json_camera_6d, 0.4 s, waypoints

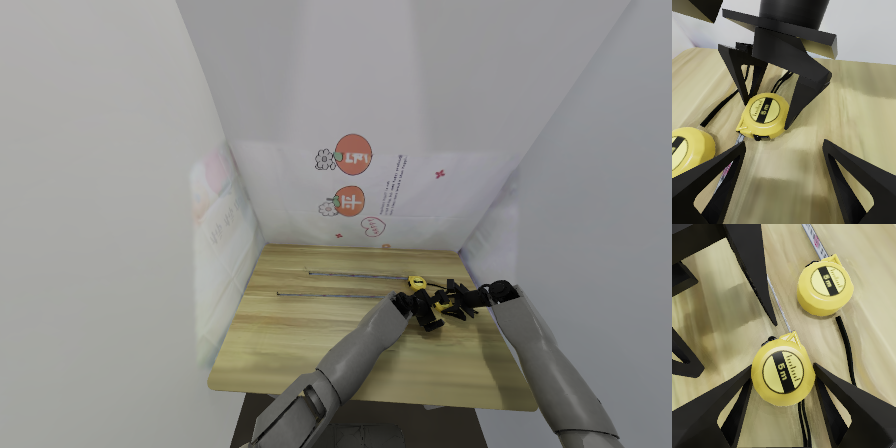R 433 317 790, -54 44 72, 39 -62 67, 69. L 377 332 759, 81 32 50, 16 69 -71, 89. Base. Camera 800, 0 -72 -69
{"right": {"position": [0.433, 0.317, 0.790], "rotation": [-0.747, -0.646, -0.161, 0.394, -0.624, 0.675], "gripper": 0.069}, "left": {"position": [0.377, 0.332, 0.759], "rotation": [0.569, -0.650, -0.504, 0.163, 0.690, -0.706], "gripper": 0.089}, "base": [0.000, 0.000, 0.000]}

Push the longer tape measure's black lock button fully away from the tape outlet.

{"right": {"position": [0.433, 0.317, 0.790], "rotation": [-0.747, -0.645, -0.161, 0.394, -0.624, 0.675], "gripper": 0.028}, "left": {"position": [0.376, 0.333, 0.760], "rotation": [0.570, -0.649, -0.503, 0.163, 0.690, -0.705], "gripper": 0.089}, "base": [0.000, 0.000, 0.000]}
